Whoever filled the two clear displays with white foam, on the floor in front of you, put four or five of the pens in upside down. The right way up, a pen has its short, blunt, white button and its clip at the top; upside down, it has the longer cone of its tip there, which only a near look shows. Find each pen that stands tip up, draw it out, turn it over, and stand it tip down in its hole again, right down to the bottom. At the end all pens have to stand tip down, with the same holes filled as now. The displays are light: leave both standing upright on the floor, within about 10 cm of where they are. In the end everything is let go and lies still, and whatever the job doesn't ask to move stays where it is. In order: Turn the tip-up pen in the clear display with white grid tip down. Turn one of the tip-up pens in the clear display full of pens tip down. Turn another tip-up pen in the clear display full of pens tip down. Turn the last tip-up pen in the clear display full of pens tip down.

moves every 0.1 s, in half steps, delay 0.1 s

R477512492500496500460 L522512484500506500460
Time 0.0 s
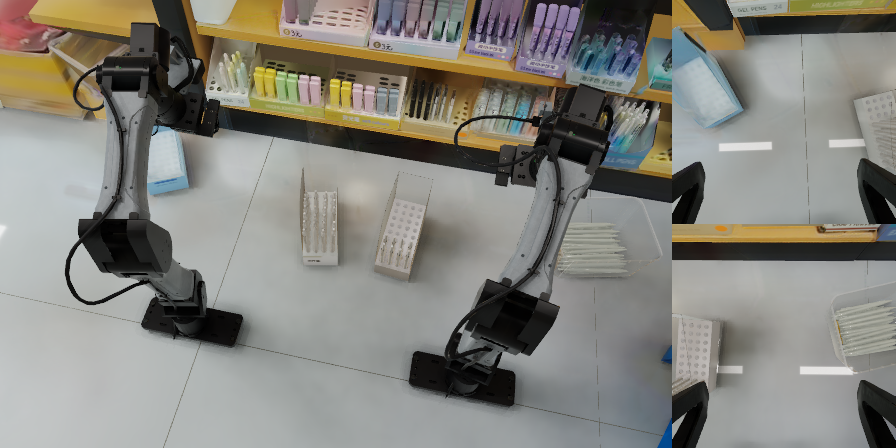C558 R587700402509588546598500481098 L433700434511588547597500477098

R452524485498490500460 L545524469498510500460
R433532477498486500460 L564532455498514500460
R429526475502486500460 L568528455502514500460
R433524477504490498461 L564526457504510500461
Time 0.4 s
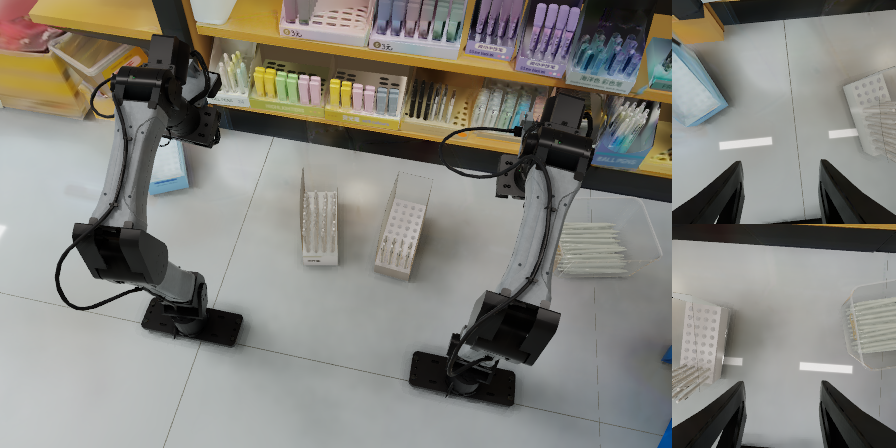C558 R579705400505590544599500488040 L441705429515589543595499469040

R434526479502492498480 L562528462504508500481
R436528480502492500494 L561530464502508500495
R438528480502494500500 L561530464502506500500
R439530478502494500500 L561530464502506500500
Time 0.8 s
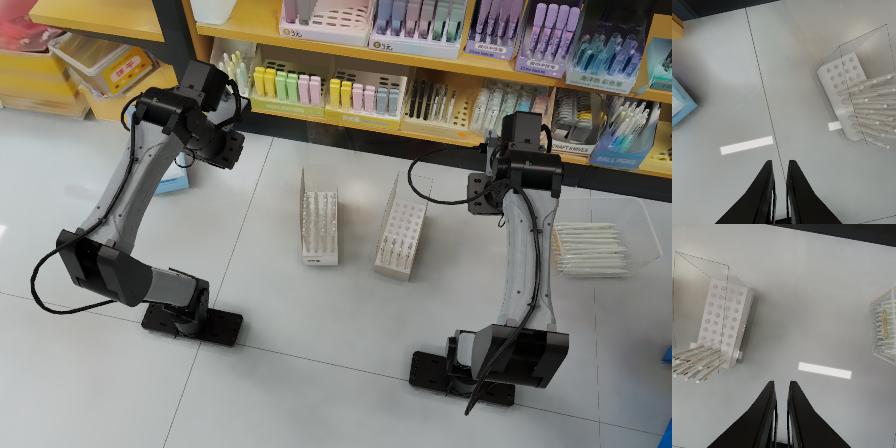C558 R567711396501590544600500498010 L453710420518590540591500458011

R437528478502494500500 L561530464502506500500
R440528480502496500500 L561530466504506500500
R440528482502496500500 L561530466504504498500
R440530482502498500500 L561530466504504498500
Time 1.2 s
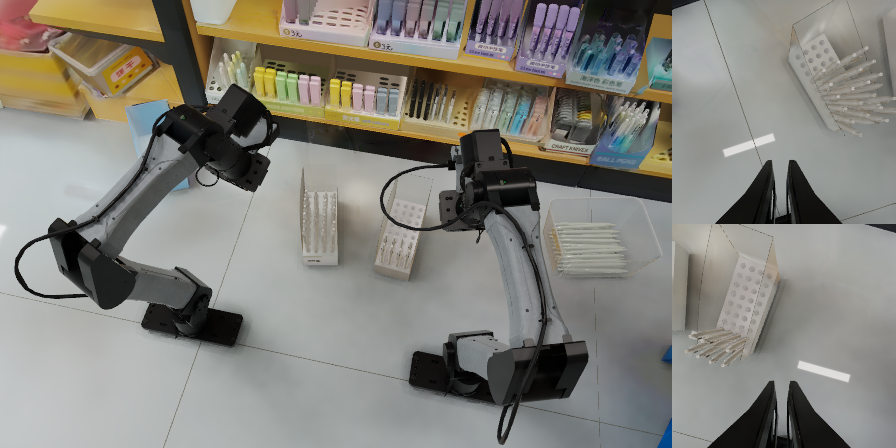C558 R555716391497591542600500508010 L464716413521591536586501449011

R442532482502498500500 L561528466504504498500
R446528483504500502500 L559526470502504498500
R465518489504504502500 L542520482
R473512493504504502500 L535520488502498498500
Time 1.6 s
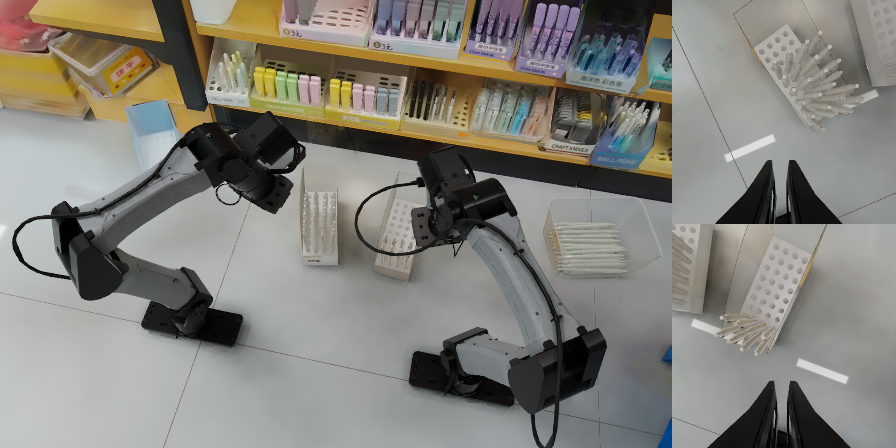C558 R544722388494591540599499516010 L474721405524591534581501442011

R476510496504504502500 L531520489502498500500
R475512492504502500500 L531518487502500500500
R479512494504502500500 L529516489502500500500
R483510496 L521514492
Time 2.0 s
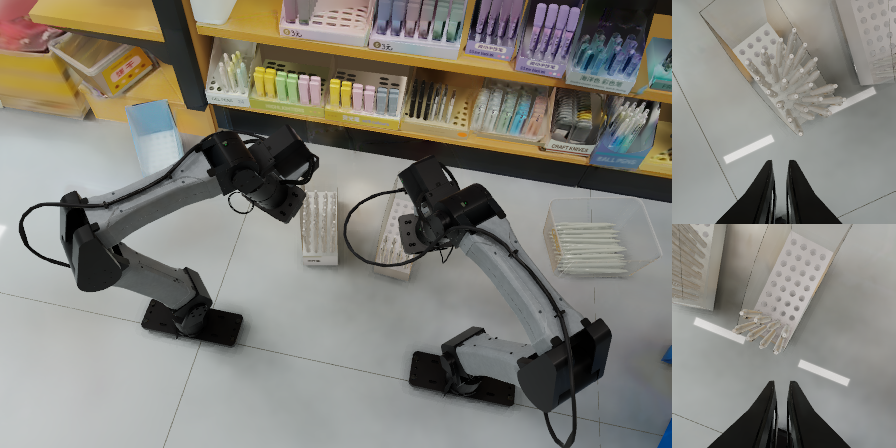C558 R538724386493591540598500518010 L479724402525591534580500440011

R488508497502504500500 L518512494502498500500
R490506499 L514512497
R492506499502502500500 L514512497500500502500
R490510499 L514512495
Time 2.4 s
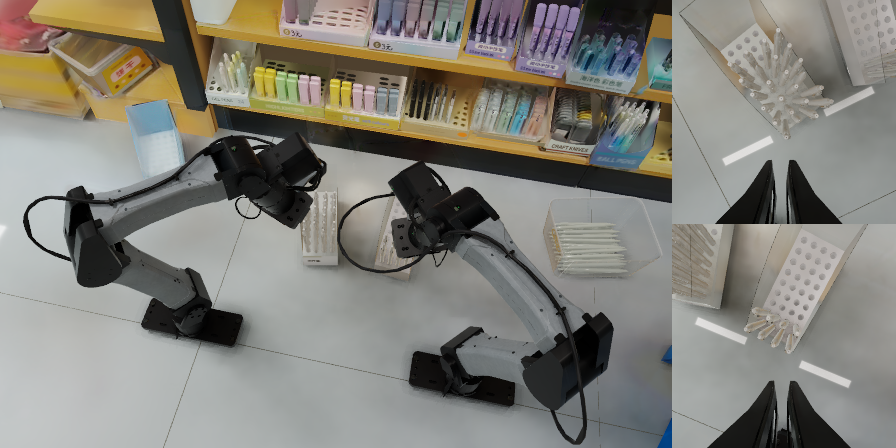C558 R536725385492591541598501519010 L482725400526591533579500439011

R490510497 L514512495
R494508499 L508510497
R500504502 L502508502
R504504504 L498506504
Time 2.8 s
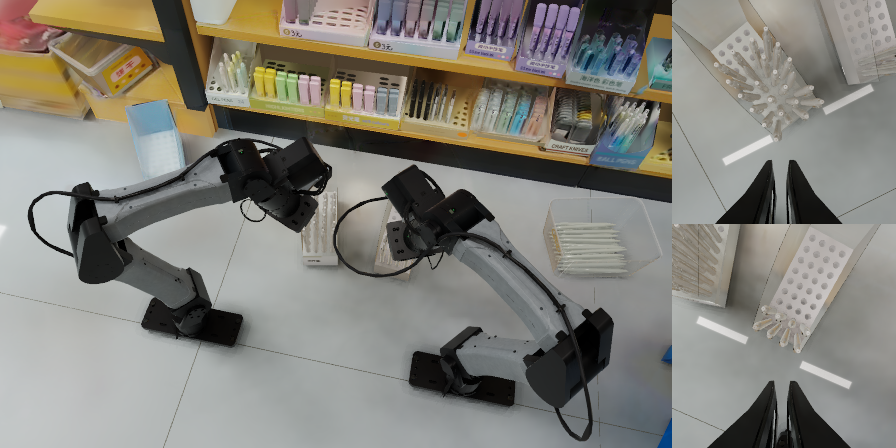C558 R534726384491591541598501520010 L484726399526591533578500438011

R504504502 L498506502
R504504502 L498504502
R504504502 L498504502
R504502502 L498504502
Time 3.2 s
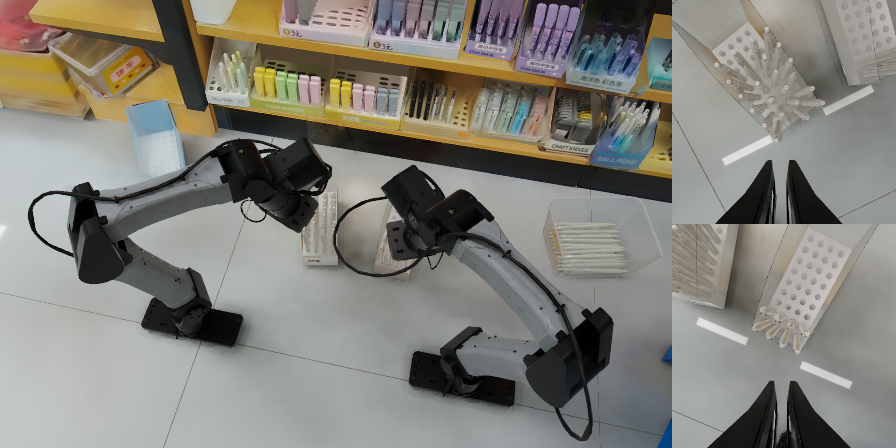C558 R534727385491591541598501519010 L484726399526591533579500439011

L498504502
hold
hold
hold
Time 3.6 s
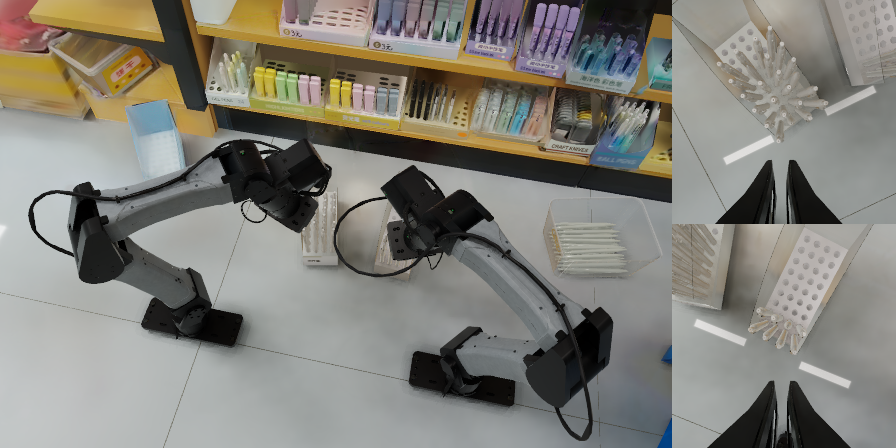C558 R534727385493591542598500518010 L484727400525591534579501439011

hold
R494504517503508512513
R487506533506520523513
R483506546509528533508
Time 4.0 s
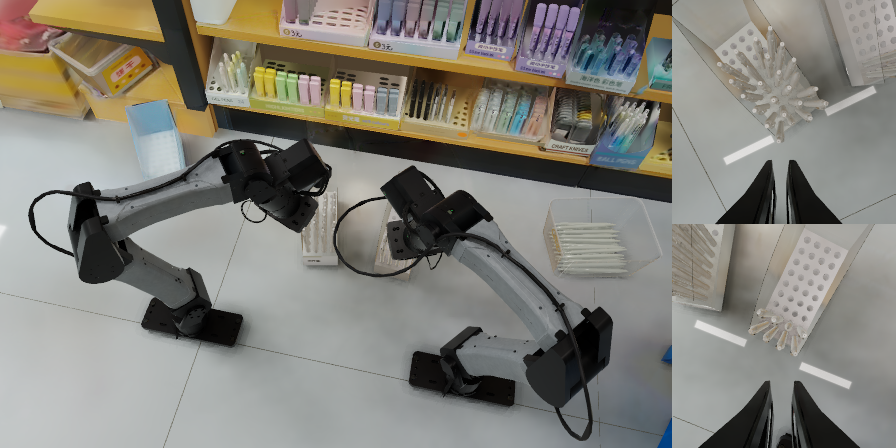C558 R534727386492590542599501516019 L484727400525591534579501439011

R479498554512532543500
R478492561517532547500
R480486562519532548500
R482478564521530550500
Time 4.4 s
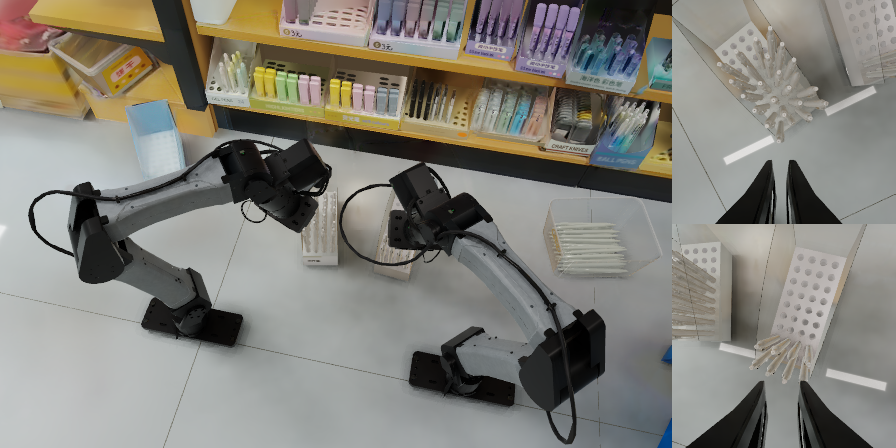C558 R534730393487587548599516499023 L484727400525591534579501439011

R483472566523530552500
R487468566523528552500
R491466565525526552500
R497460567528526554500
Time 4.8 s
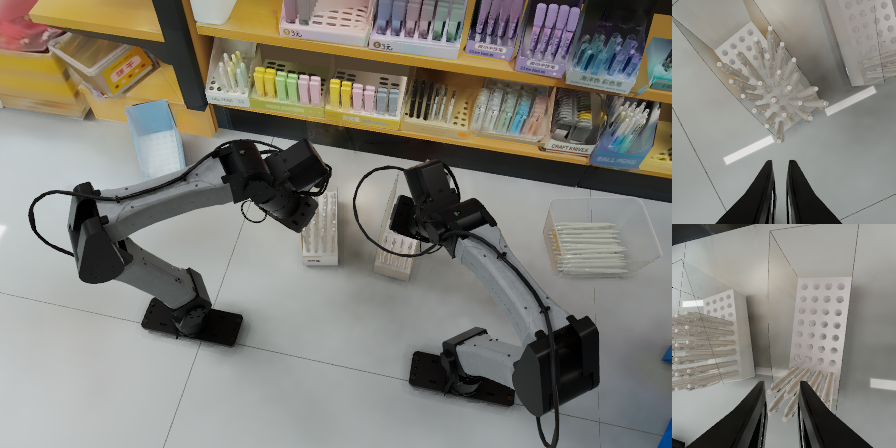C558 R534730402479579557592536484023 L484727400525591534579501439011

R500456564530524553500
R504450564531524553500
R506444564533522551500
R510442557533518549500 L530504497500494500500
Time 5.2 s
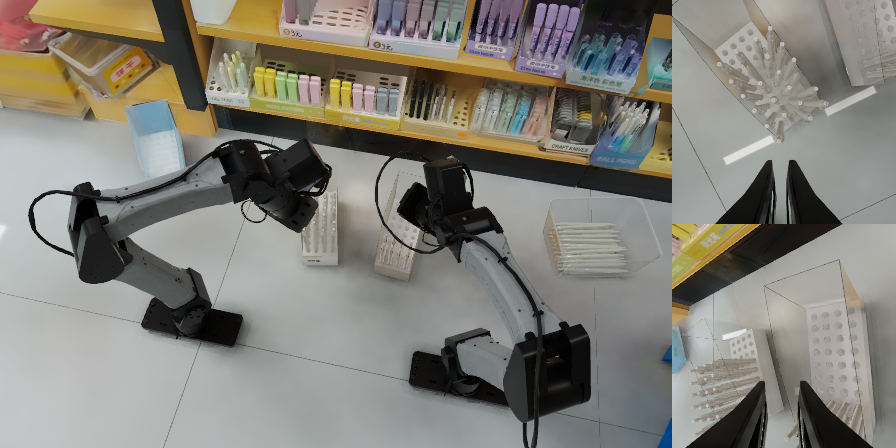C558 R537729410474568569578557474023 L484727400525591534579501439011

R511438551533516545500 L560510494498486500500
R510440541530512539500 L574508495498482498500
R512440537532510535500 L584498500501478492500
R515440533532508535500 L585492502503476490500
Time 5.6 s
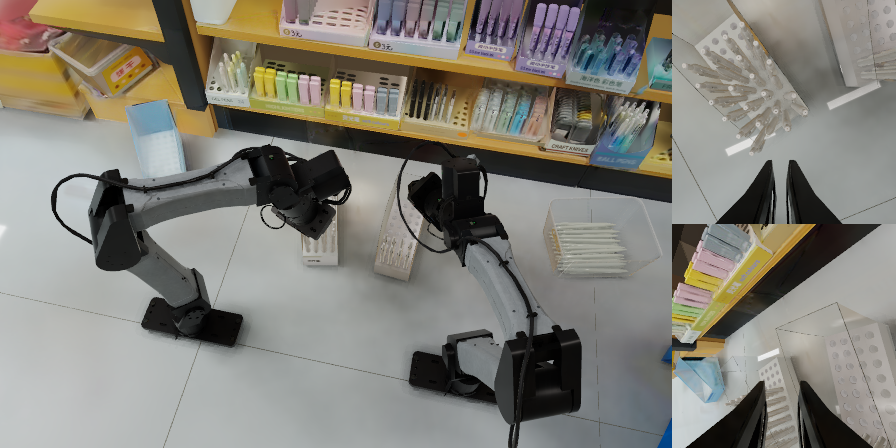C558 R540726417471555578563573472023 L492731398519593532581503442011

R519442530531508533500 L585492502503476490500
R523438528533508533500 L587498501503476492500
R525434524535506533500 L584500500501476492500
R524434522535506531500 L582498498501478494500
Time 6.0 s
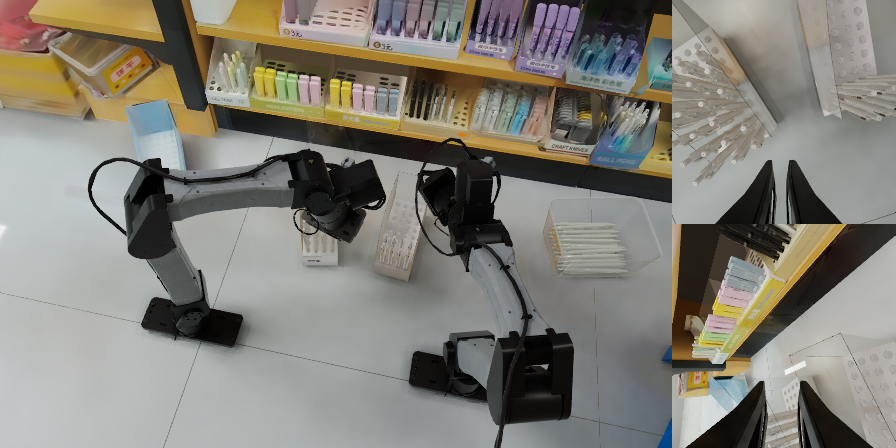C558 R545723421471543585549584475023 L505733397518592534586502449011

R526430515537504530500 L582500498501478494500
R527426511539504528500 L582504498502478496500
R529426507539504528500 L574506497502480498500
R530424501541502526500 L570512497500478500500
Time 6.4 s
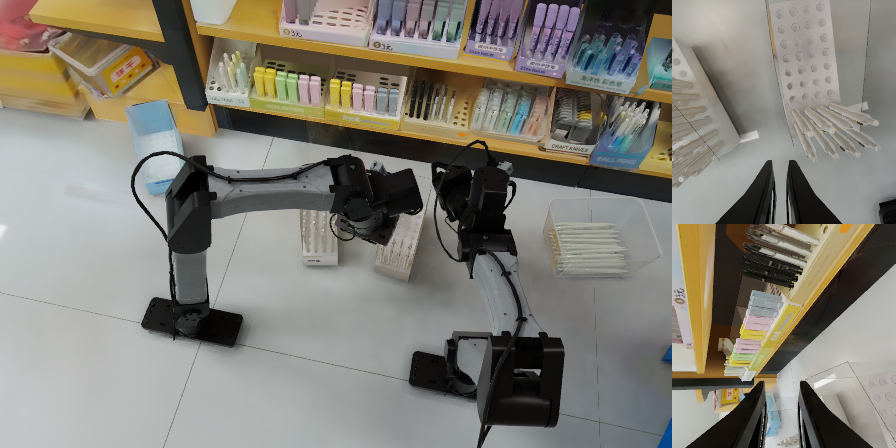C558 R551719423472529592534592481023 L521735396518592535590499457011

R530426495541500524500 L560512496500476500500
R527428491538498520500 L550512497500476502500
R517432490536496514500 L534510499500480504500
R513434487535494513500 L514502499500486504500
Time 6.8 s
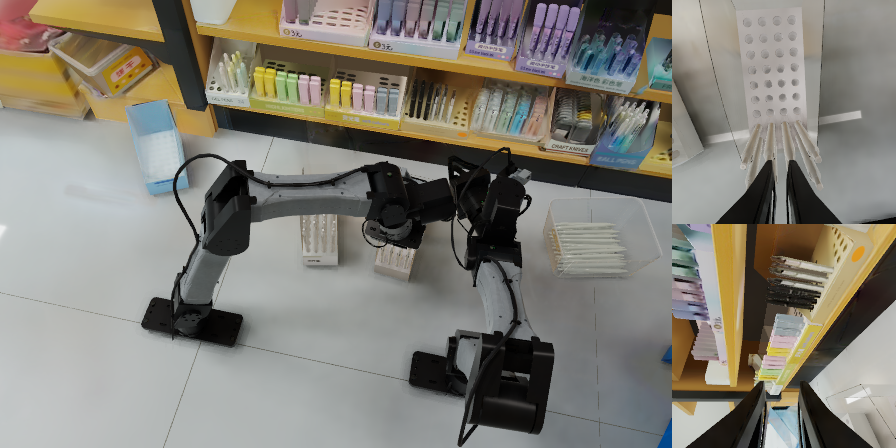C558 R558715423475514596521597491023 L533739395516592536594497465011

R512440483533494509500 L498498500502490504500
R512444481529496507500 L490492501502494504500
R508446481527496505500 L492492501
R504450481526494503500 L492492501
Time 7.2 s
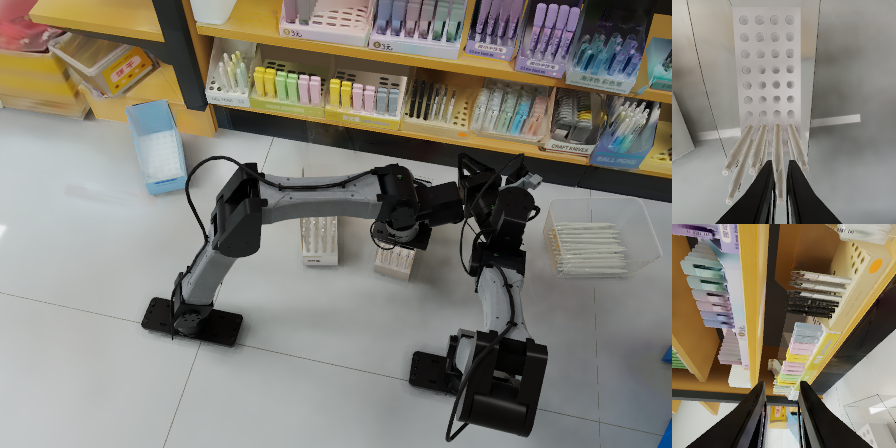C558 R561711422476503597515599501023 L534740395514592536595497470011

R506458483524494502500 L494492501
R506462483522496502500 L494494501
R506460483520496502500 L496496500
R503464486518496500500
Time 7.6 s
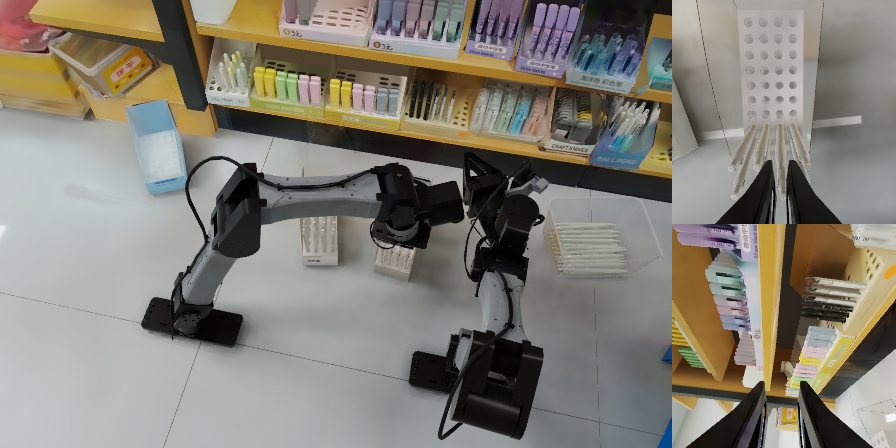C558 R563708420476496597511599507023 L534739396513592537595498470011

R499468488516496496500
R495472490514494495500
R495474492512496495500
R495476492510496495500
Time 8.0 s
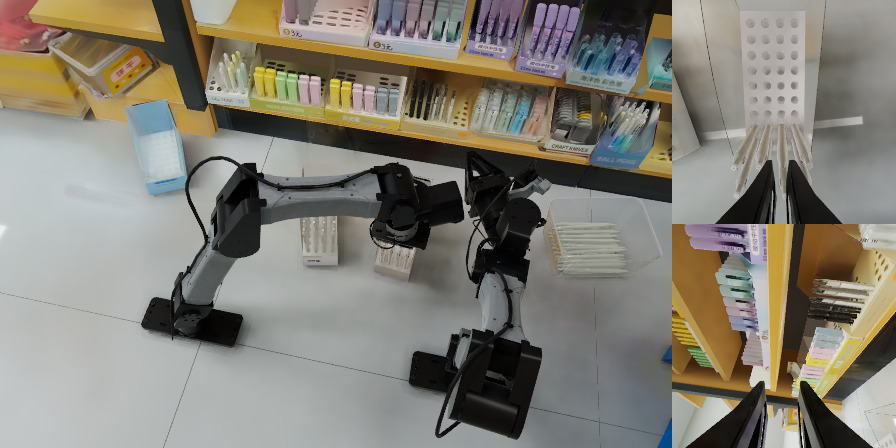C558 R564707420476492597510599510023 L533738396513592537596499470011

R495478492510496495500
R497480494508496495500
R498484496506498495500
R498490498
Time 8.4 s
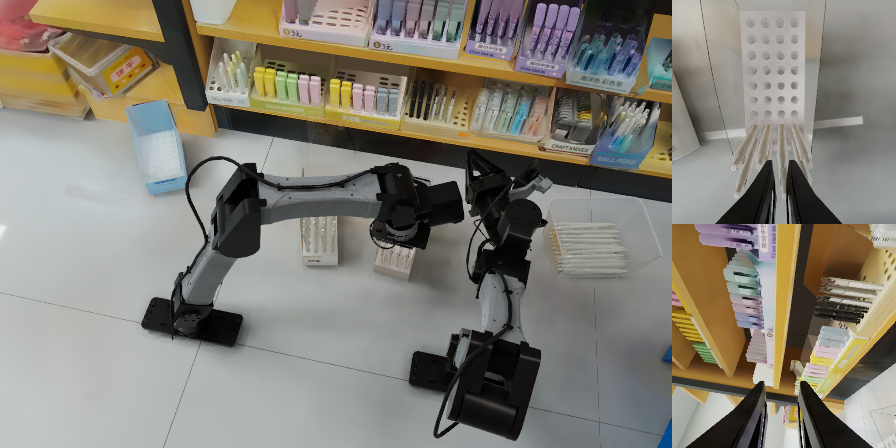C558 R563705419475490596510599513023 L533738396513592537596499470011

R498492498
R500496500
hold
hold
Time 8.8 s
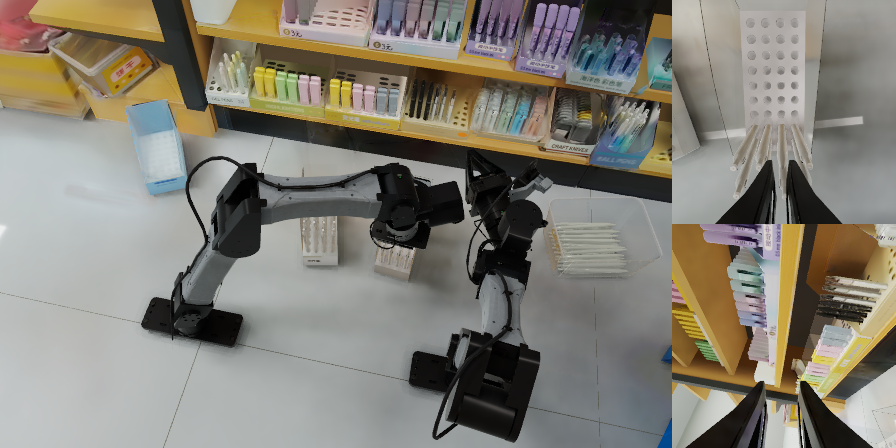C558 R563704419474489596511598514023 L534739396513592537596499470011

hold
L500506498500500502500
L502512496500502504500
L500512496
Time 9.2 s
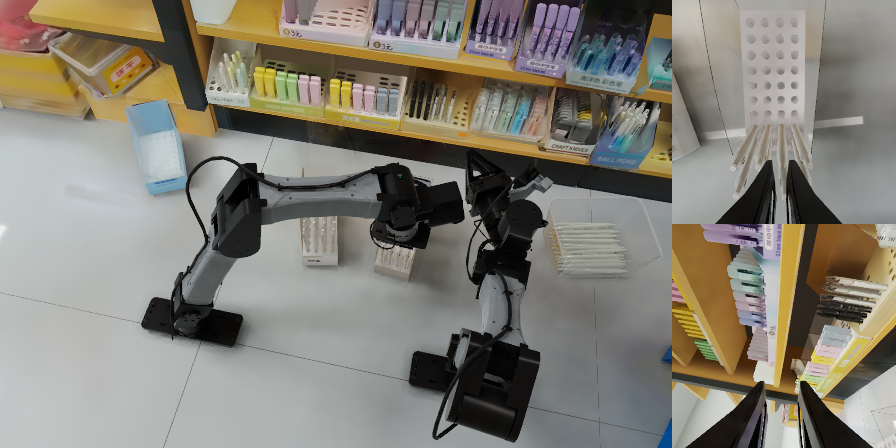C558 R563704419474489596512598514023 L534739395512592537595499470011

L500514498498500504500
L500514500498500504500
L498518502499500506500
L498514502
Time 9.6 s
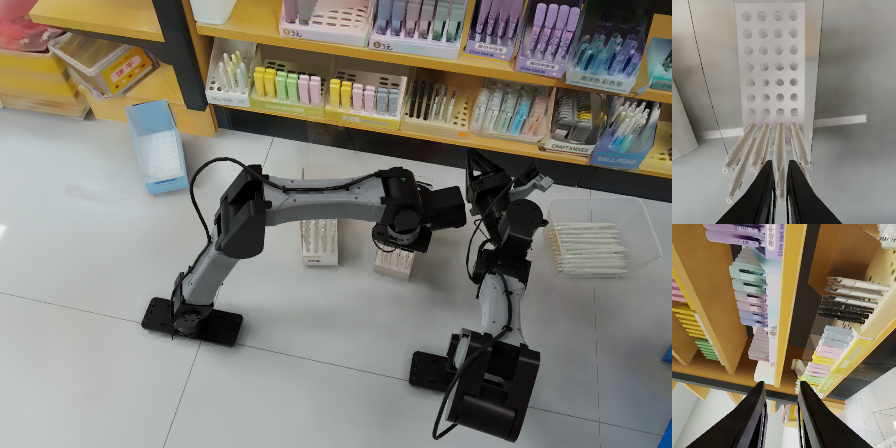C558 R563704419474489596512598515023 L534741395511592537595501470011

L498514502
L498512504500500504500
L498516504
L498522504499500506500
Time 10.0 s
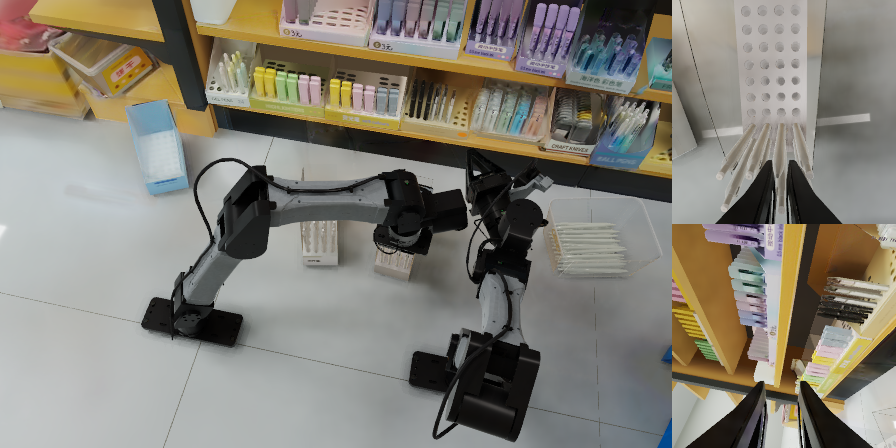C558 R563704419474489596512598514023 L534743395509593537595503470011

L498516504
L498512504
L498504504
L498500504
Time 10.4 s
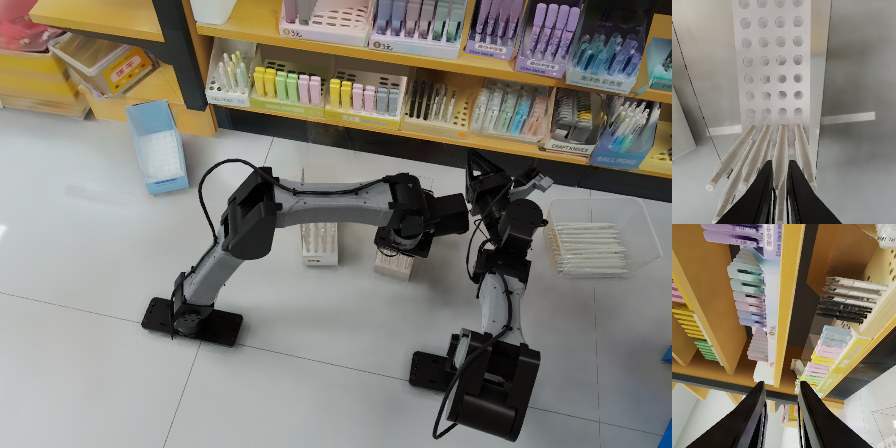C558 R563704419474489596512598514023 L534746395507593536595505470011

L498500504
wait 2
L500500502500500500489
L500500502500500500489
L498500502500500500493
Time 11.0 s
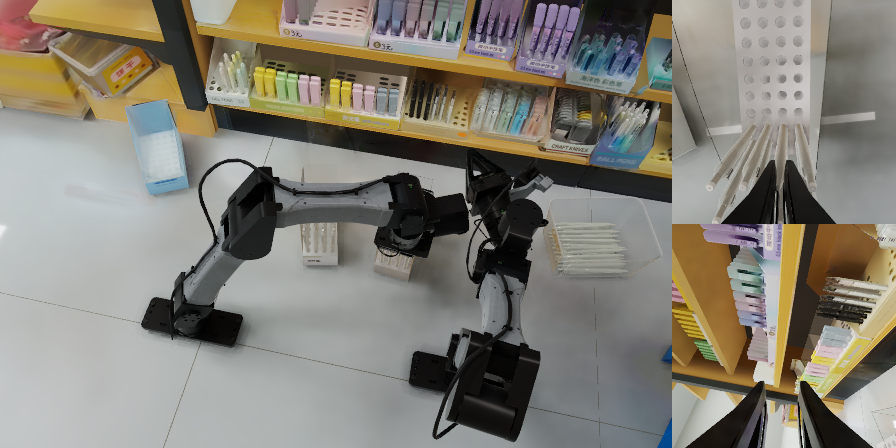C558 R563704419474489596512598514023 L534746395507593536595505470008

L500500500500500500493
L498500500500500500493
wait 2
L496484498
L494468497
L493444493
L493424491
L489414487
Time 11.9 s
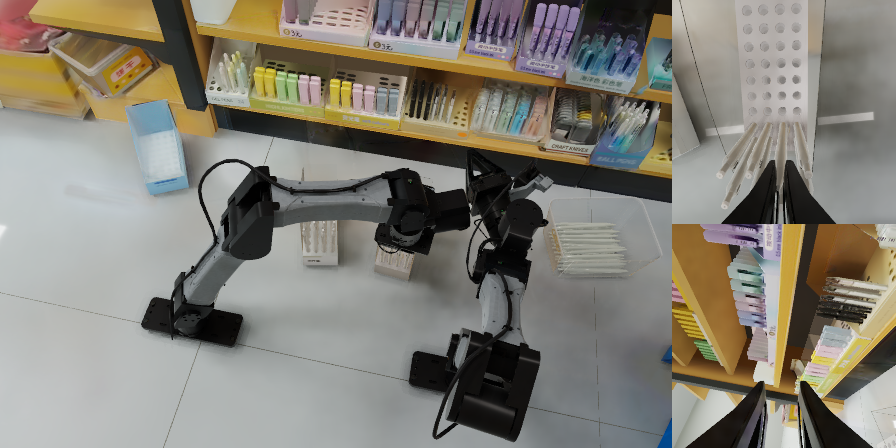C558 R563704419474489596512598514023 L534741395508593536595504470007

L484412485500500500493
L478424484
L468432479502498502493
L463432476504498496493
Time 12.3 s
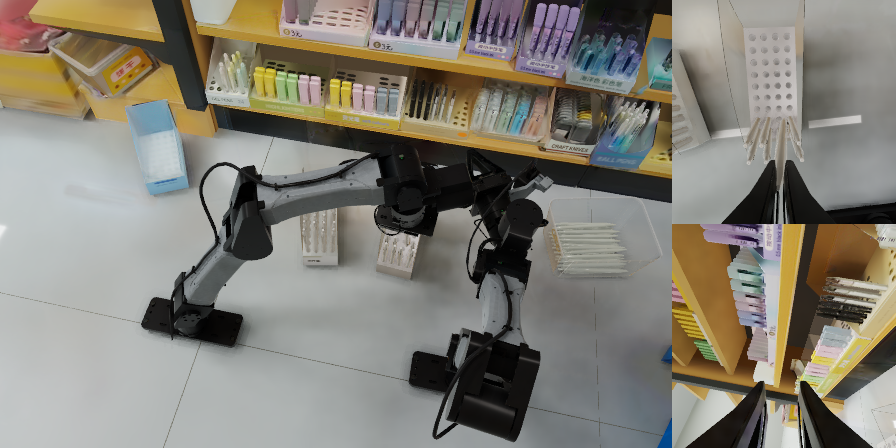C558 R563704419474489596512598514023 L535725395513592537595499470007

L457428474505498489493
L466430481505498487493
L463412492502498478493
L460408498500500476493
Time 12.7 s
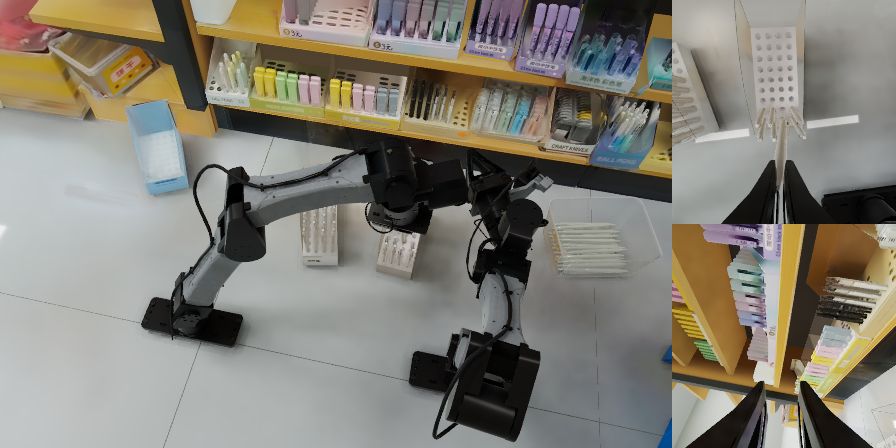C558 R563704419474489596512598514023 L531717391516591538595497469007

L460404500497500472493
L452410507489504467493
L447422517480508462493
R473500493500484500516 L447444517479512454493
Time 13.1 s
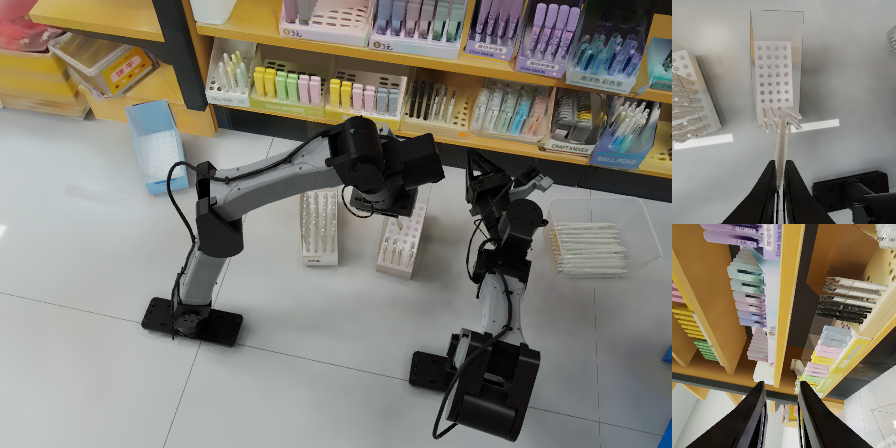C558 R563704419474489596512598514023 L524705392526590536594485469007

R446500485500468498516 L457454508482514445493
R423502476500456498509 L472462499486516437493
R412502469502448496500 L486458499489516431493
R408502461502444496500 L492460505491516429493
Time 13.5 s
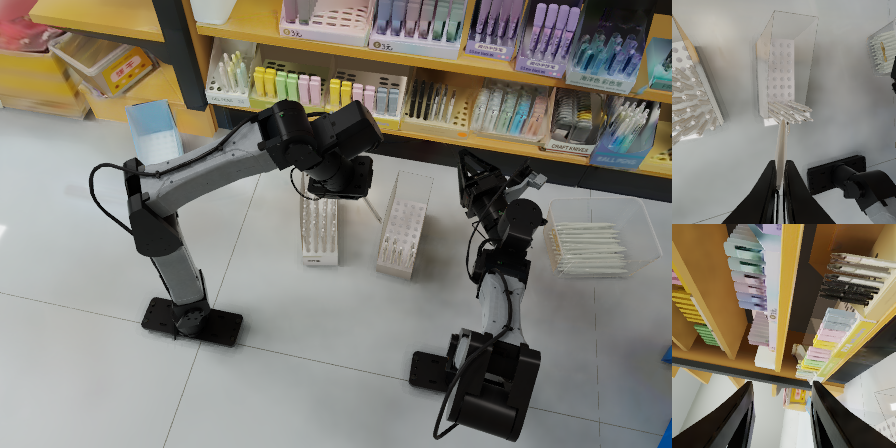C558 R557704417462490592511598515039 L510702396543586527589464471007

R409502455502442496500 L494460505493518428493
R412504449500442496500 L496462504493518428493
R414506442499442494500 L496460504495520426493
R419508438499442494500 L498460502497520426493
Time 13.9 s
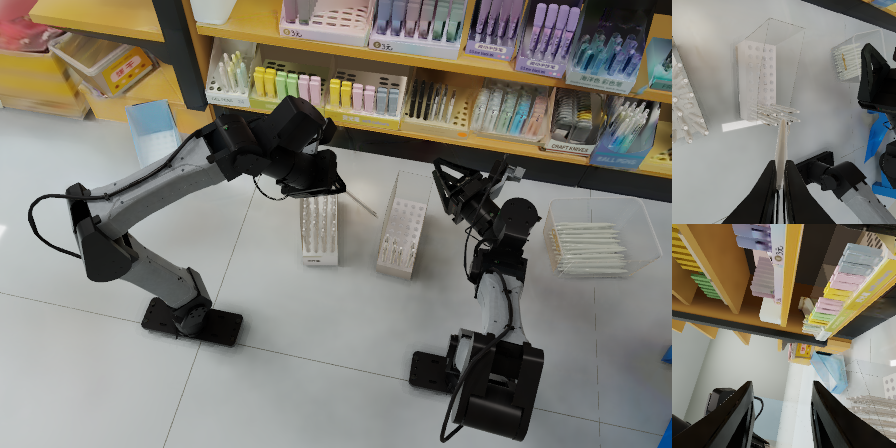C558 R545705412439491579508598517039 L503704399565573521576440474007

R423508433499442494500 L498460502499522426493
R428510429499442494500 L500460500499522426493
R435510430499446494500 L502458498501522430493
R452510443499458494500 L509454491504522441493
